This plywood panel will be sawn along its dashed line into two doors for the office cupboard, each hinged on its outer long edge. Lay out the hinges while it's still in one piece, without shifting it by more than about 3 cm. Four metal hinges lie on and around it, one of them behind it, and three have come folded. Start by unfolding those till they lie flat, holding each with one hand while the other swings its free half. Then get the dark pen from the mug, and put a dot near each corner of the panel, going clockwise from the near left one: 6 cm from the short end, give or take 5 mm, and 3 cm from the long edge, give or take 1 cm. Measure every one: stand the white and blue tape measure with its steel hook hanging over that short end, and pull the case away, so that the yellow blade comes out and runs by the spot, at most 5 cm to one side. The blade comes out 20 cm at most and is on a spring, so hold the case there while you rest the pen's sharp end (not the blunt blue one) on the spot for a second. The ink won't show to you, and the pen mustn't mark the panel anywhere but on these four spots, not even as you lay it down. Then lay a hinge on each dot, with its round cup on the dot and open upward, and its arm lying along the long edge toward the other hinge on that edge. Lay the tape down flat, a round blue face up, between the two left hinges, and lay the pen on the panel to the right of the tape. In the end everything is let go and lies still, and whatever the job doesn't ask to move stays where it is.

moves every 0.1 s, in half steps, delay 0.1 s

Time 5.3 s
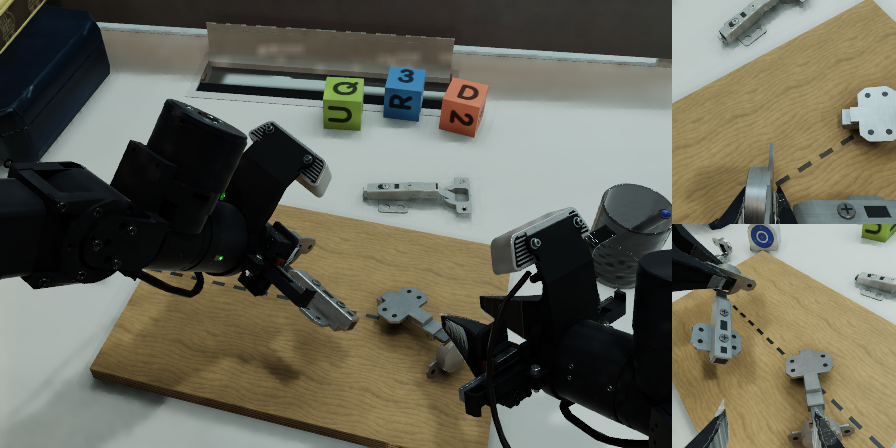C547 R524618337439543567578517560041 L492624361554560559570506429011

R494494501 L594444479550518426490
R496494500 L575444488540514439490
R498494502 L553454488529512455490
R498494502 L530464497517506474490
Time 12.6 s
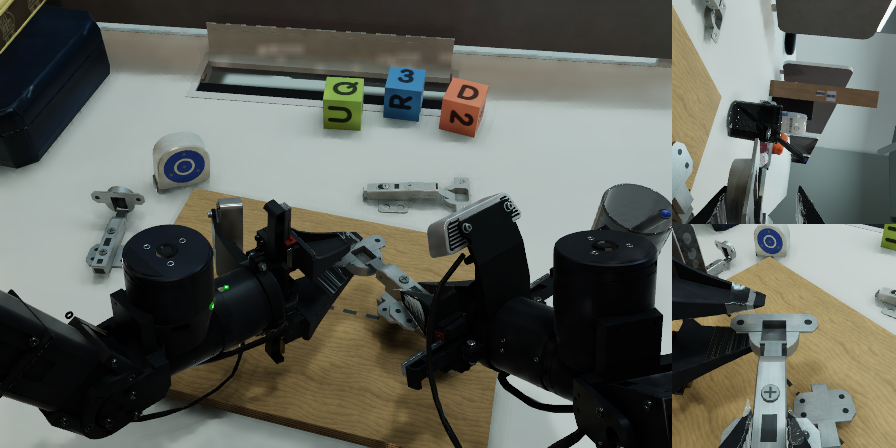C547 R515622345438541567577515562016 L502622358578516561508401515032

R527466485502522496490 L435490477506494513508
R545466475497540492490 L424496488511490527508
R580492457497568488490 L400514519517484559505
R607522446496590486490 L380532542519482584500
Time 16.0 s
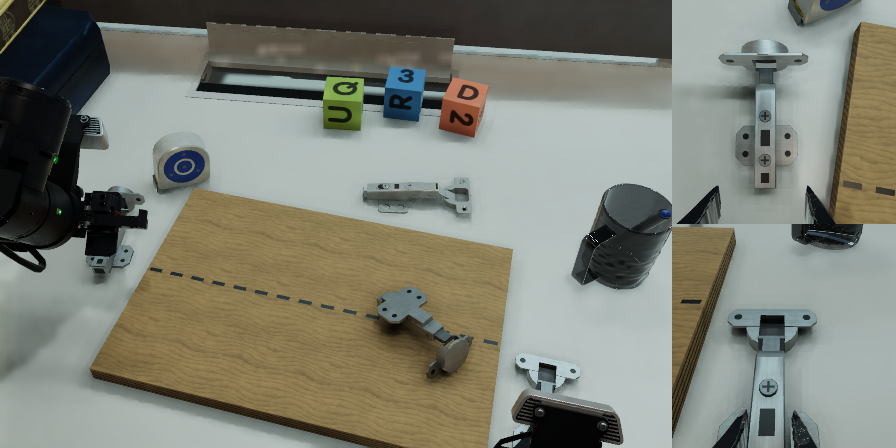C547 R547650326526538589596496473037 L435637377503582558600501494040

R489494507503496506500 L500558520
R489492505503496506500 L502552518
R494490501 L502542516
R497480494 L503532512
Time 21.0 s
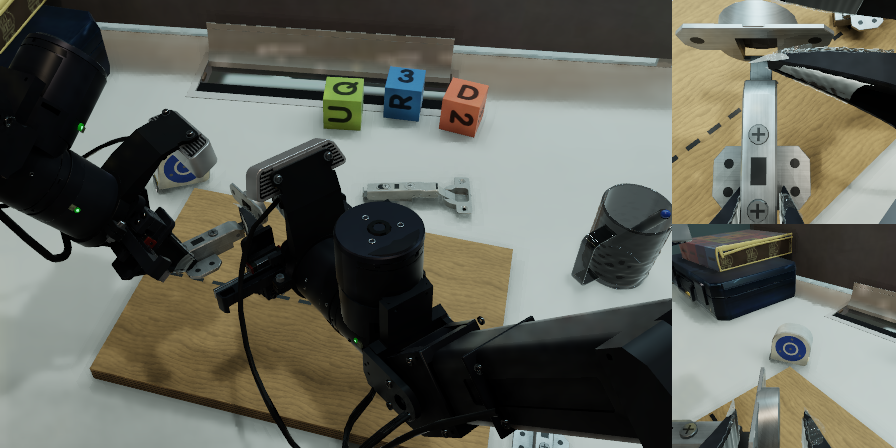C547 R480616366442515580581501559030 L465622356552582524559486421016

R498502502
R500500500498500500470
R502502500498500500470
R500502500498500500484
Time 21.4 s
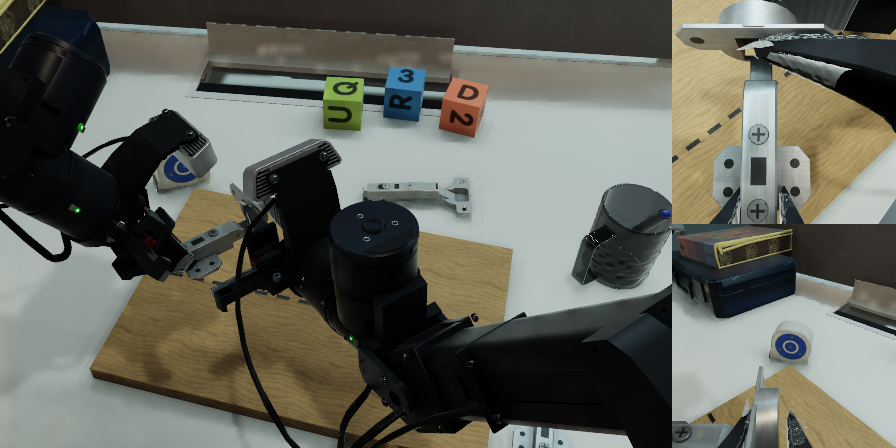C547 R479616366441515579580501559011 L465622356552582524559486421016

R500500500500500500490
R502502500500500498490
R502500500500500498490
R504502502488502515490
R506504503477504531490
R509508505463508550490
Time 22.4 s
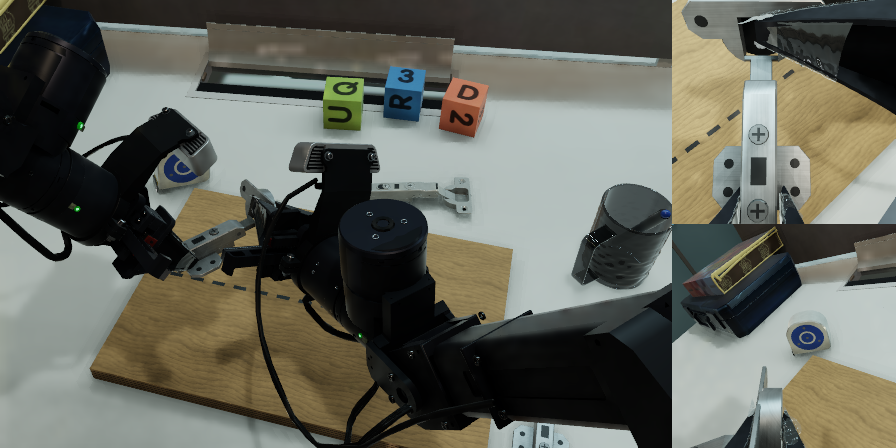C547 R481617367441515580572555543011 L466621356553581524559485421016

R506518501448510572490
R506518499448510572490
R504520500448510574490
R502520498448510574490
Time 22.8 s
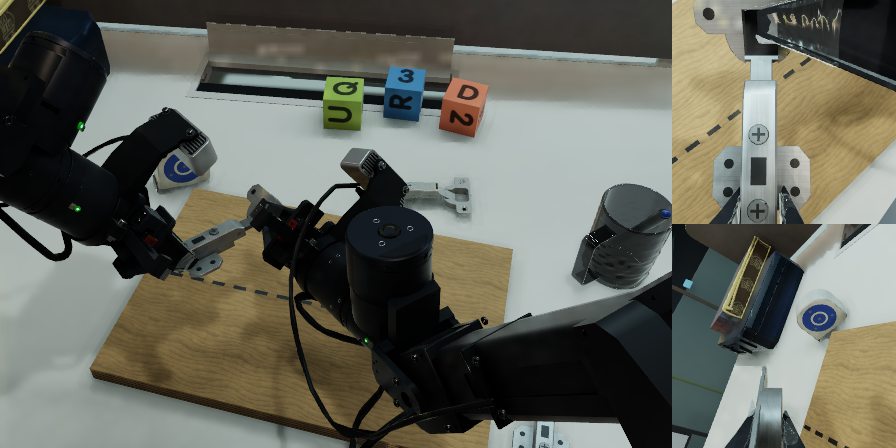C547 R482619368441515580546587518011 L466621356553582524559485421016

R502518498448510572490
R502516496458508557490
R500512498470506542490
R500508498485502524490
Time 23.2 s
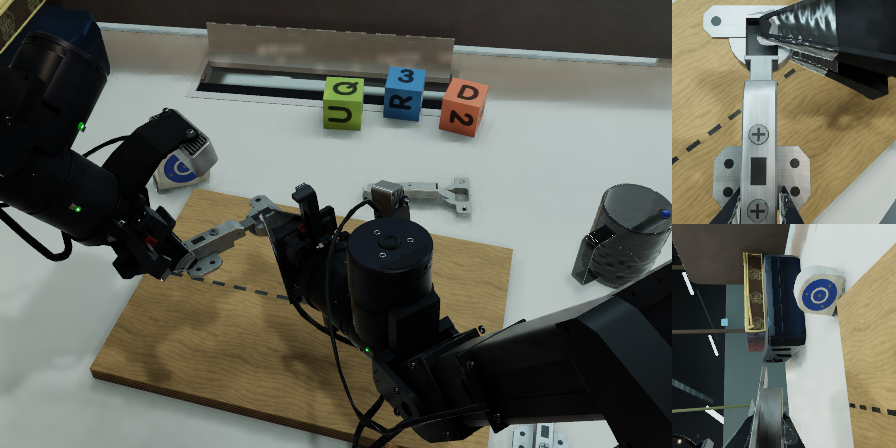C547 R482621367441514580508599488011 L466621356552582524559486421016

R502506500493500511490
R502502500495502509490
R504502502497502506490
R504502502497502506490
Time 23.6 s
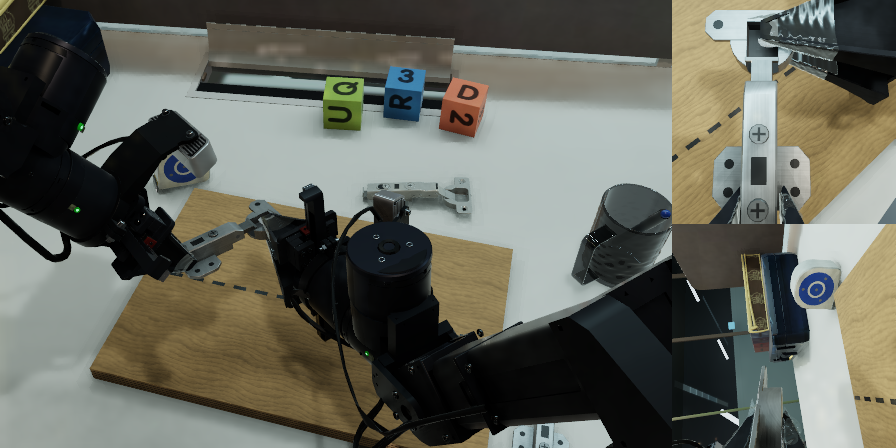C547 R481622367441514579505599486011 L465621356552582524559486421016

R502500502497500506522
R502500502498500504522
R502500500500500500516
R498502498
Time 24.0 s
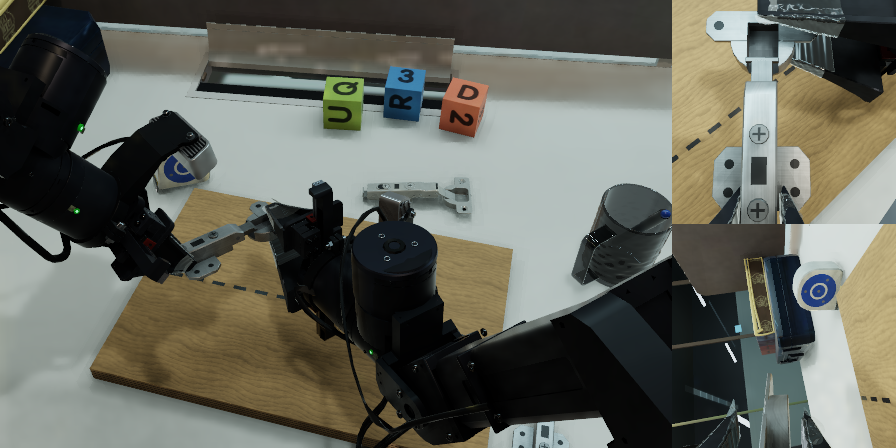C547 R483622368441513580501599484032 L465622356552582524559486420016

R503494492502500498500
R509482487504500498500
R521480468 L498494502502496500490
R529484455 L494492503502492500490
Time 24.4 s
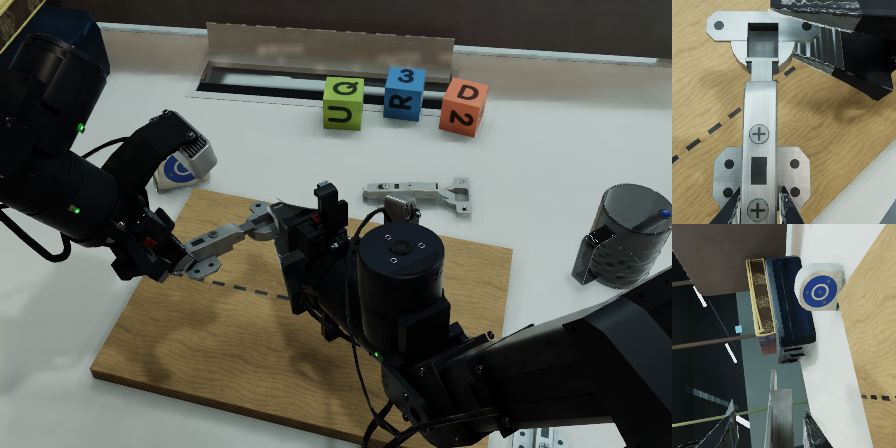C547 R484620366441513580501599485032 L465622356552582524559486421016

R531498454 L473504507503476506490
R526502463500500498500 L455518513503460510490
R514504478 L422542525504432514490
R505502491 L399554533506412513490
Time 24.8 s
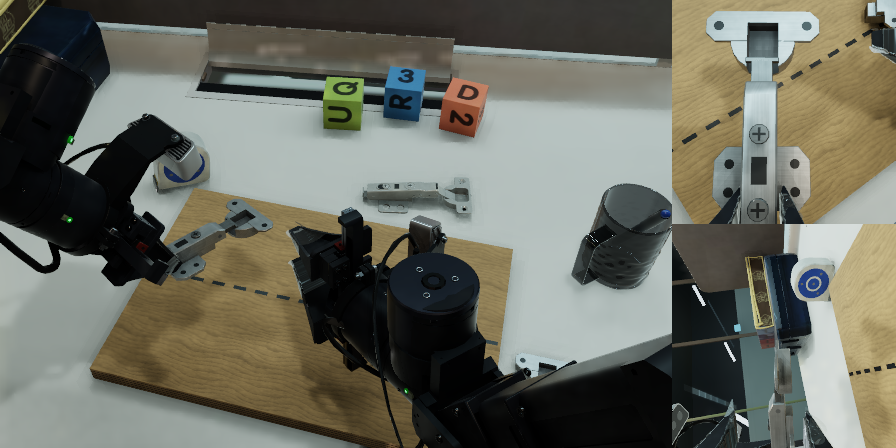C547 R489620358441514580502599484032 L460624357544583533572490432016

L395560536509408511490
L403558535513412509490
L421552531515426504490
L431550528517436504490
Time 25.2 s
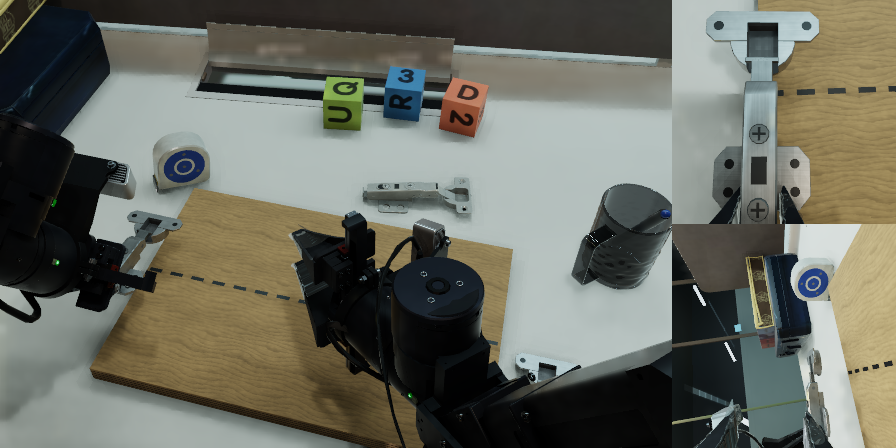C547 R489620357441514580501599484032 L440637361511584554598498482016

L454554521512458503490
L471556513508474503490
L487544511506488501490
L491536509506494501490
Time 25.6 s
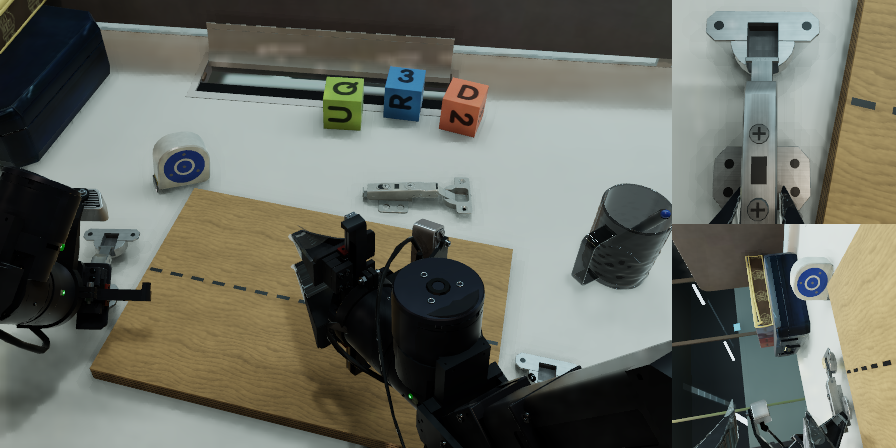C547 R489620357441514580502599484032 L435648363501582558600499500016

L493520509504496502490
L492512505
L494506503
L494504501
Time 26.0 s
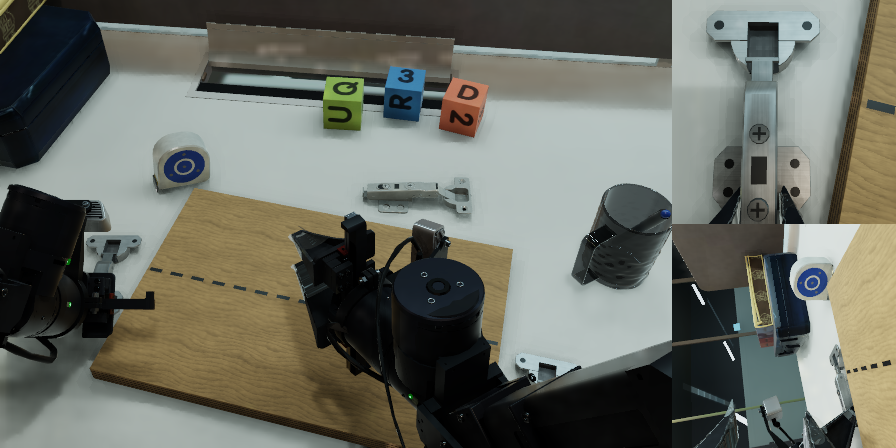C547 R489620357441514580502599484032 L435650364501580560600499500016

L492504499
L492506499
L494504499
L494504499
L494504497
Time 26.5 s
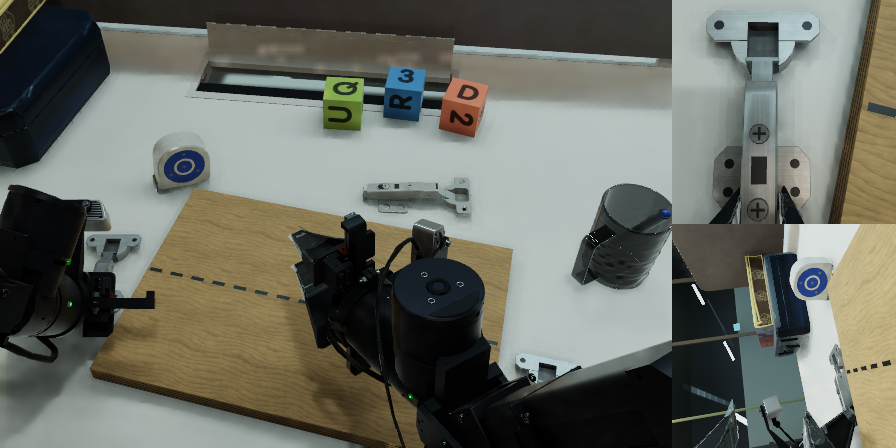C547 R489620357441514580502599484032 L435650365501580560600499501016

L494504497
L496504496
L498504498
L498504498
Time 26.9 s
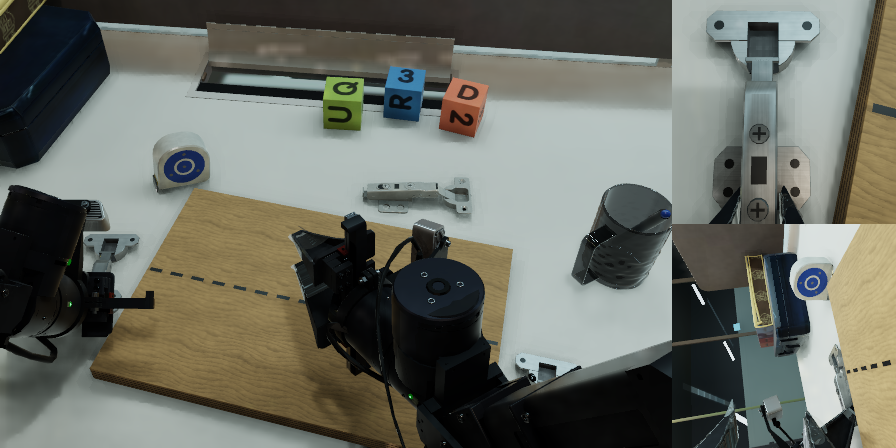C547 R489620357441514580502599484032 L434650365499580560600500501016

L498502498
L500502496
L500504496
L500504496
L498502498
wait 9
R515490486498502498500 L500502498500500500525
R529478475498504496500 L502502498500500500525
R559480451491510491500 L502500500500500500520
R581494433483514488500 L512502497
R598500421476518483500 L512492499502504496500
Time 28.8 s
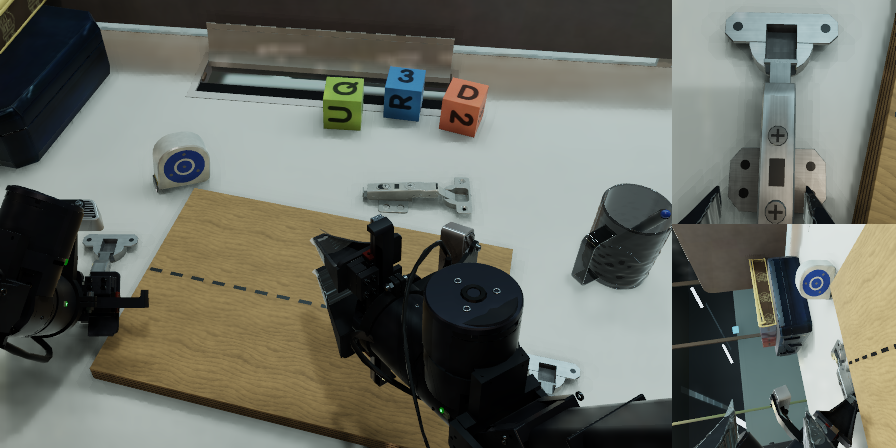C547 R496615350444516581504598483032 L432650365496580560600502504039

R605502416474518481500 L514482498504504496500
R592508425476516483500 L513474494504504496500
R578516437476514485500 L510464499506502495500
R559526451478510484500 L514444498508504495500
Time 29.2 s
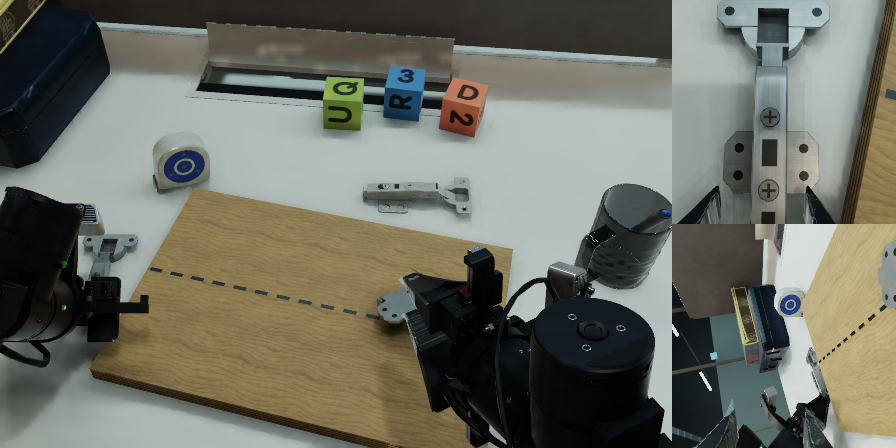C547 R515611334455531584510595470032 L433649362498581558600501502039

R548528462478510486500 L520428496508504495500
R528528479485506490500 L550430496501514494514
R513520492491504495500 L574444496495524494514
R504512500496502496500 L608448496491536491507
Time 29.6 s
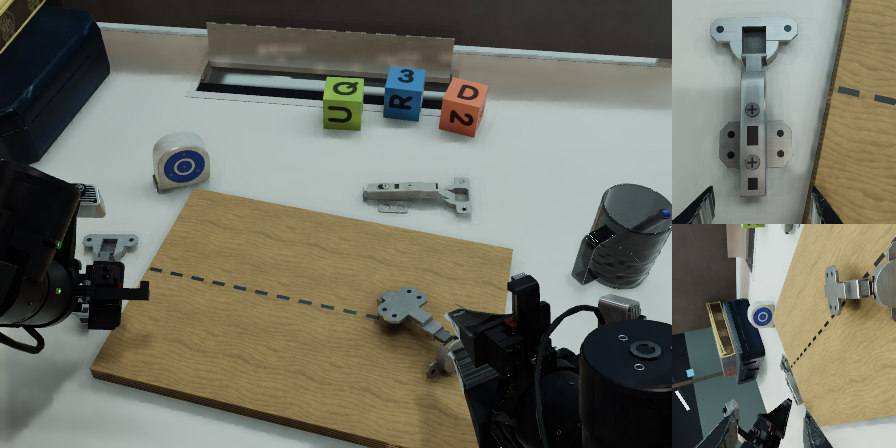C547 R521613329459539582513592463032 L438641360502582557600500497049

R504508502 L627446498491542491500
R504508502 L636446497491546489500
R504508502 L636448495491546489500
R502504502 L626458496491542489500
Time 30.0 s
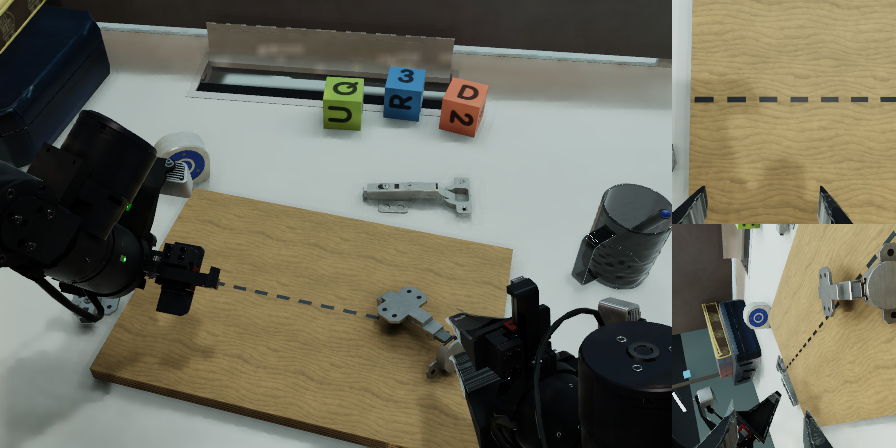C547 R521615329460541582514591462032 L463632358521587544595493469053

L616466497493540489500
L624476496491542489500
L640480494491548487500
L646482492490548485500
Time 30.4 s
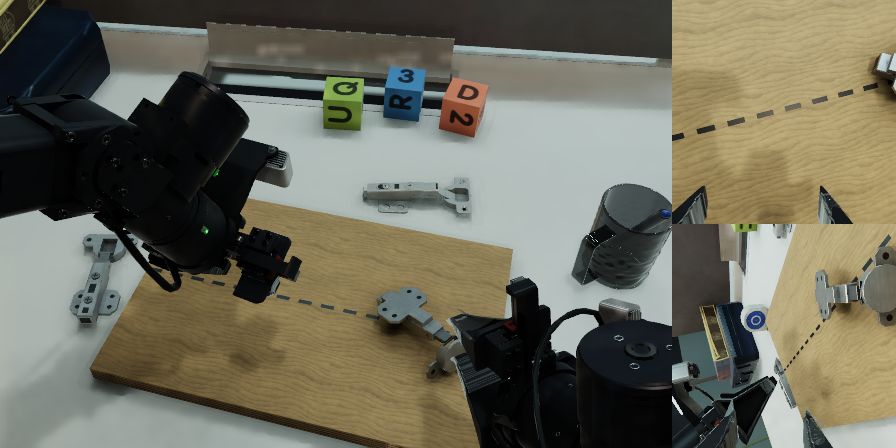C547 R522615329460541582514591461032 L482630357532590531585486450053

L638482491490548485500
L604480492492536487500
L576482494497526488500
L542482499501514492500
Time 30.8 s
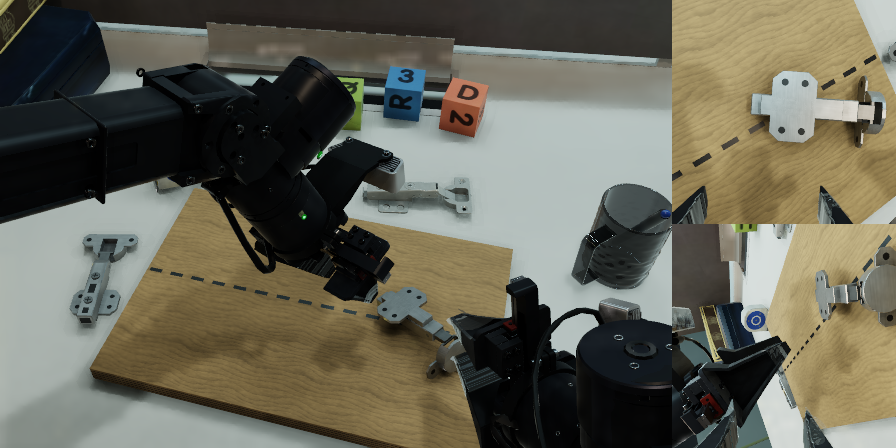C547 R522615329460541582514591461032 L505631355543589512569476431053

L525480503503508492500
L515480504505504493500
L515480504505504491500
L515480506505502493500
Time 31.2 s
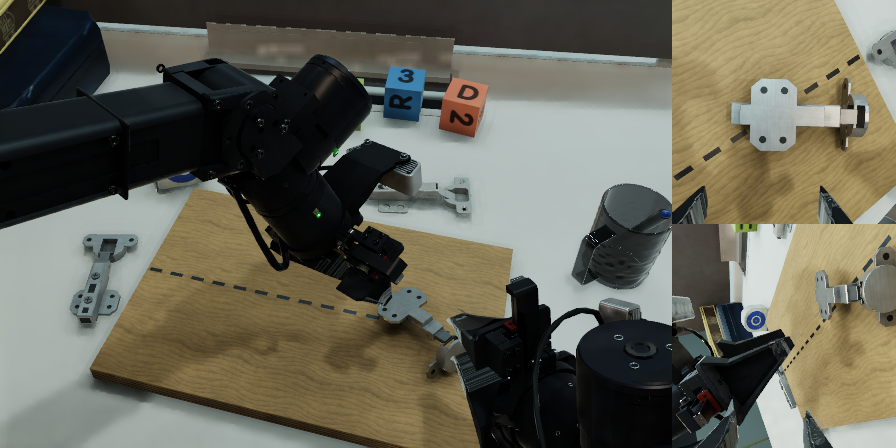C547 R522615329460541582514591461032 L506631355543590510567475430053

L515480506505502493500
L513484505505502493500
L508492501504502496500
L504492500
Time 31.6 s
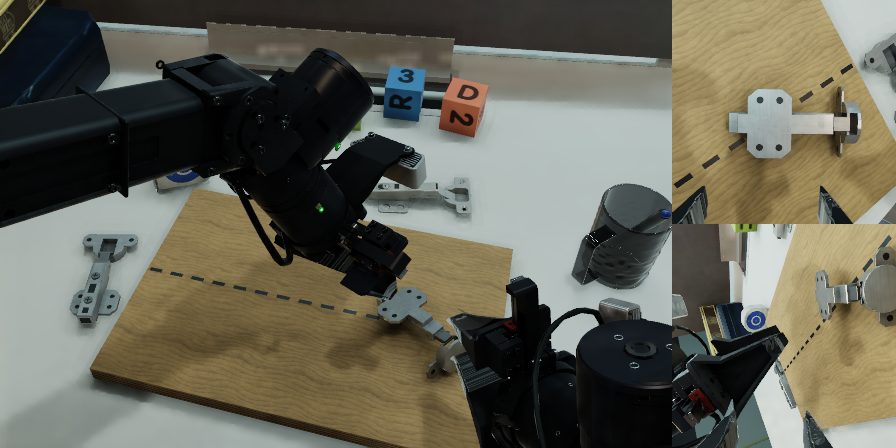C547 R522615329460541582514591461032 L507629355546588511566475429053

L502492500
L502494500
L502496500
hold
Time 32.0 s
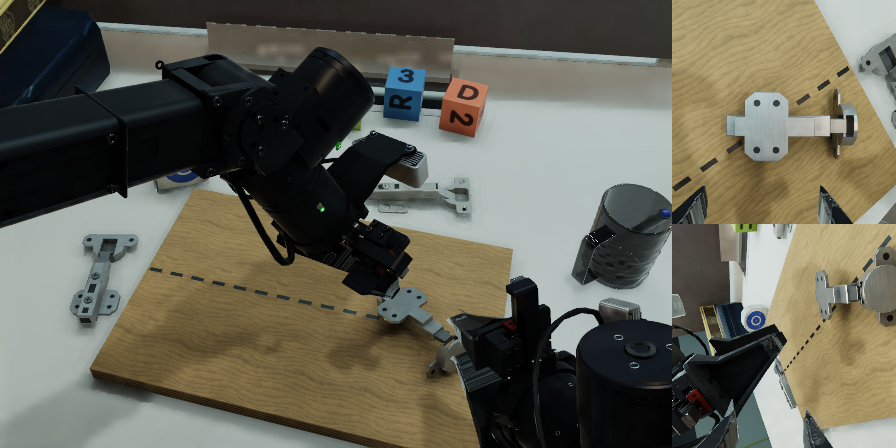C547 R522615329460541582514591461032 L508629355546588511565475429053

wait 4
L504518502
L510534501498500496500
L518554500
L522566502496500496500
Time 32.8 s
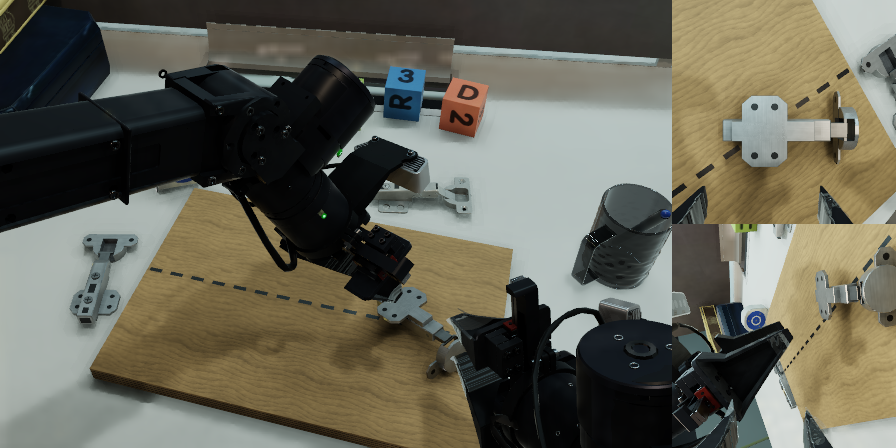C547 R522615329460541582514591461032 L509631355548587512565474428053

L522564500
L520552498
L514540498
L510536499
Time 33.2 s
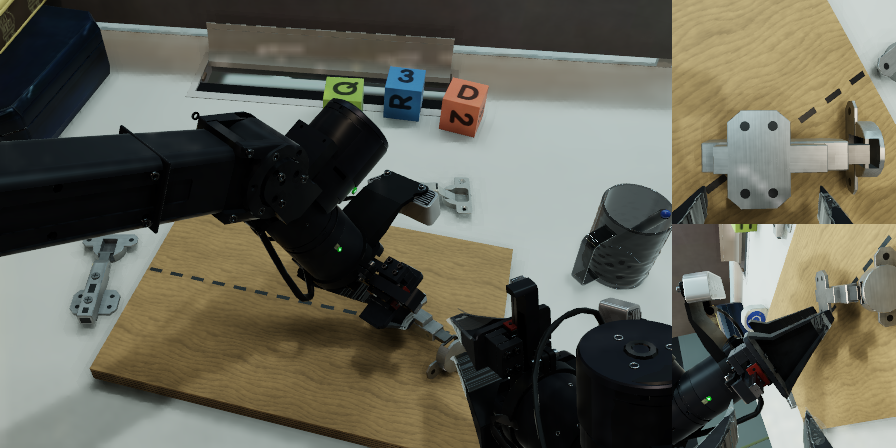C547 R522615329460541582514591461032 L513641355549587510564472428053

L502522502
L500508502
L500504500498498502460
L500506500498498502460
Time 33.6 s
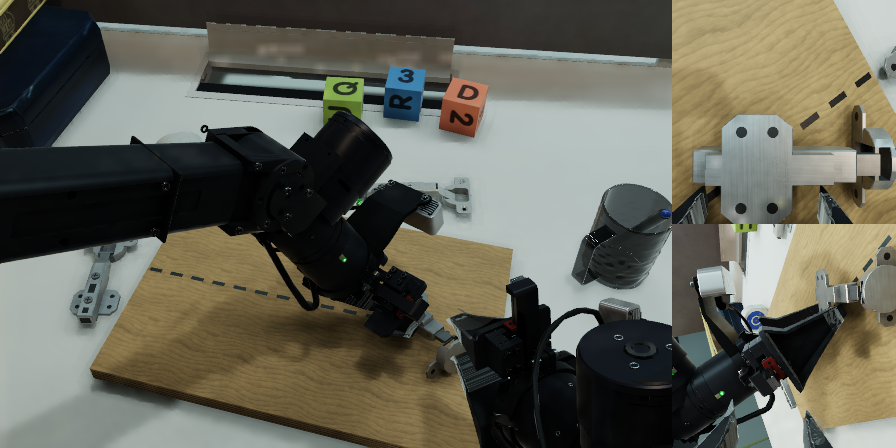C547 R522615329460541582514591461032 L513643355549586510564472428040

L500508500498498502461
L498508500498498502469
L498508500498498502469
L498508500498498502469
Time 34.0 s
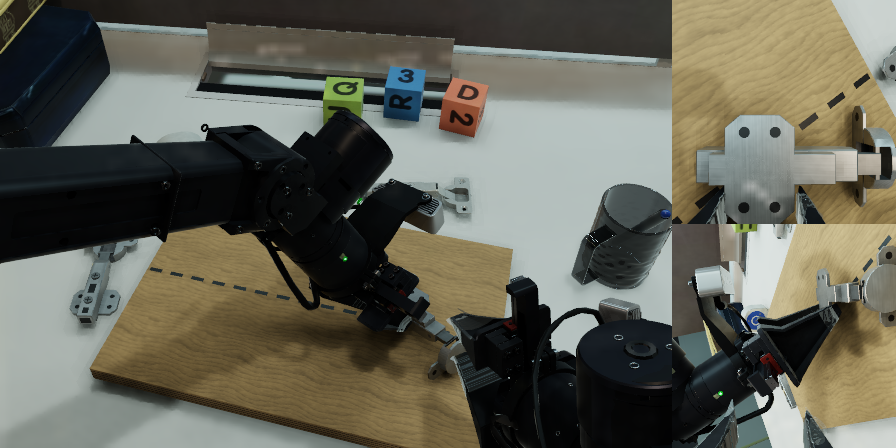C547 R522615329460541582514591461032 L513643355549586510564472428032

R500500500491494495500 L498488500500498500490
R500500500485488490500 L498470502
R498504500470474483500 L496448496511504495490
R498508496457464479500 L495430494523508489490
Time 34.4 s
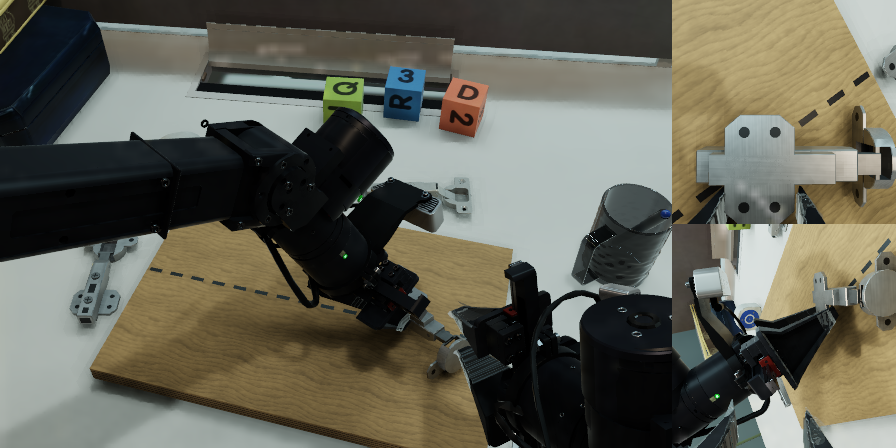C547 R522614331458550576522587455032 L513640354548587511564473429032

R497510492454462481500 L493432491536514484490
R497514488454462487500 L491442491546516483490
R496514486449460496500 L486448485562518479490
R496508486446458504500 L484440484574520474490
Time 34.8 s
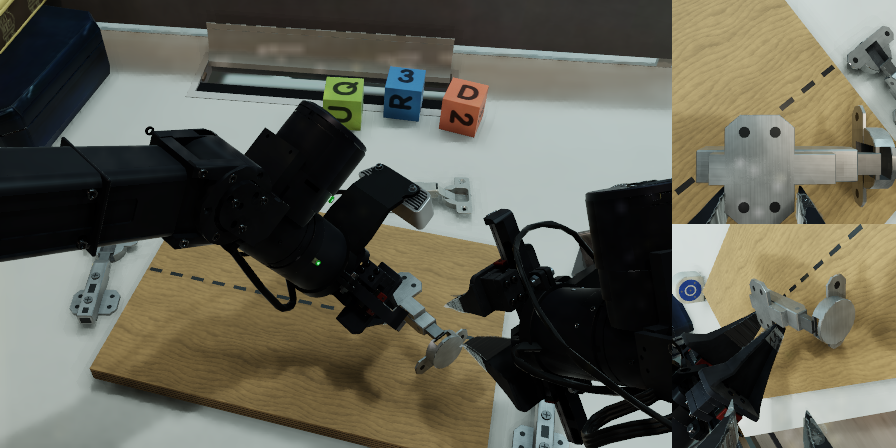C547 R522614332450572548541569440032 L509632350557578525556486418032

R494506485447460516500 L486432485581520471490
R494504481448464524500 L487426489583516471490
R494500481458472525500 L489430489576510473490
R492496483466480524500 L489434489568506476490
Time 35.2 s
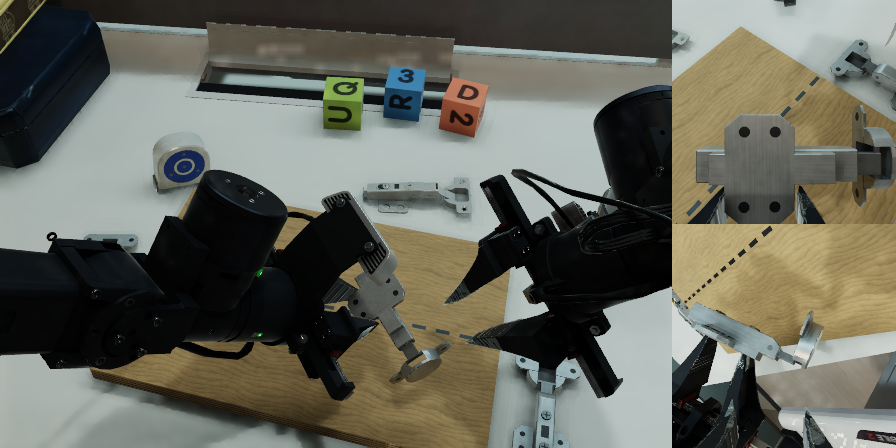C547 R523614333436575513548553430032 L505624344570553547546518413032

R492494485478488521500 L487440489566504479490
R493494489484492518500 L484446486568500478490
R495494491491496511500 L487452489556498480490
R495494491495498507500 L491452495542498483490
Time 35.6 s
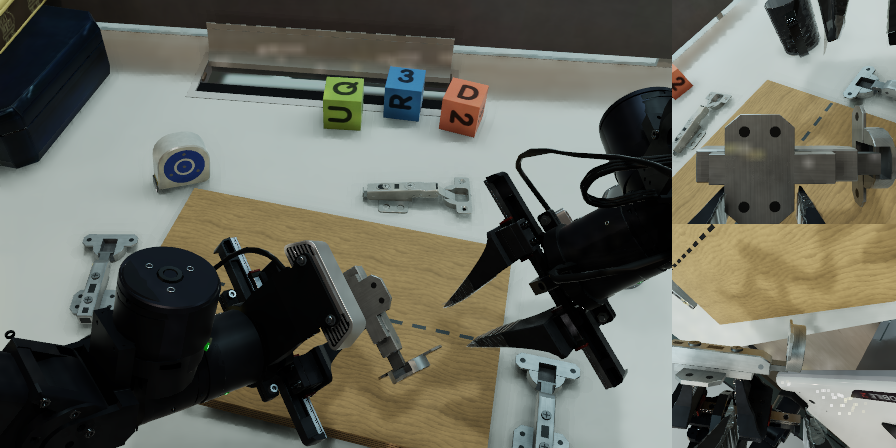C547 R522614332429571503548550428032 L502620340576527559546543422032

R495494492496500504500 L494460503525498487490
R495494492496500504500 L498476504513498492490
R495494492496500504500 L498484504508498495490
R495496494 L498486504506498495490
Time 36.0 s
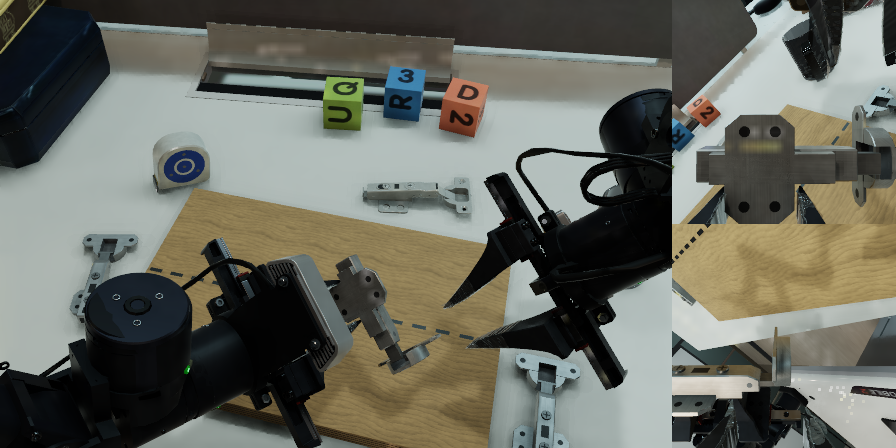C547 R522614331429570502547550427032 L501616340577519562548548426032

R498496496 L498486504504498496490
L498486504504498496490
L498490502
L500492502
